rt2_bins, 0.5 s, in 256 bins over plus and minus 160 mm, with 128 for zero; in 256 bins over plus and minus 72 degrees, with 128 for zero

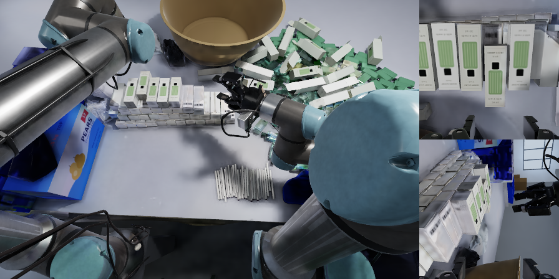R 499 -6 238, 59 76 -27, 17 20 96, 67. L 615 281 245, 26 1 -96, -2 100 0, 59. Camera 76 1 750, 42 3 -91, 3 -100 -2

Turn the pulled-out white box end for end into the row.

0 128 128 128 128 128 128 57 134 128 109 128 128 128 82
